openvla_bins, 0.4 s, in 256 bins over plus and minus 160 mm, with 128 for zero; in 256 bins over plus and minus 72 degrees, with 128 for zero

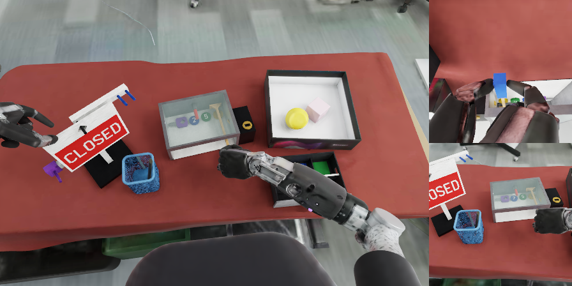R 54 59 784, -10 -9 99, -99 14 -9, 18, tips 19 17 141, 20 61 144, 4 36 88, -12 31 84, -31 31 83. L -338 -25 579, 62 13 78, -51 -69 52, 30, tips 14 17 140, 13 71 146, 15 37 84, 30 31 80, 47 27 75. Camera 766, -1 -46 -89

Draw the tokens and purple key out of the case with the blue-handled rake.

128 131 134 128 128 128 0 128 128 128 128 128 128 128 128 128 128 128 128 128 128 128 128 128 128 128 128 128 86 128 128 128 128 128 128 128 128 128 128 128 128 128 128 128
